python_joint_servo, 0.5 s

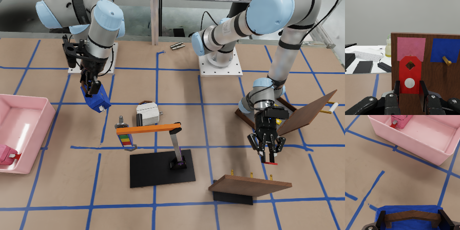R joints 105 -100 121 -118 -121 78, 404 -271 242, 19 -45 -87, -90 -43 2, 71. L joints -63 -130 -125 63 57 5, 675 399 188, 98 -13 -17, -13 -99 0, 29. Camera 866 12 838, -50 7 -86, 3 100 6
right.servo_j([1.831, -1.738, 2.113, -2.051, -2.103, 1.359])
right.gripper.move(0.071)
left.servo_j([-1.104, -2.266, -2.175, 1.099, 0.988, 0.092])
left.gripper.move(0.029)

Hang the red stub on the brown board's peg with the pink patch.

right.servo_j([1.583, -1.857, 2.330, -2.633, -1.579, 0.183])
right.gripper.move(0.031)
left.servo_j([-1.133, -2.375, -2.072, 1.207, 0.996, 0.041])
left.gripper.move(0.000)
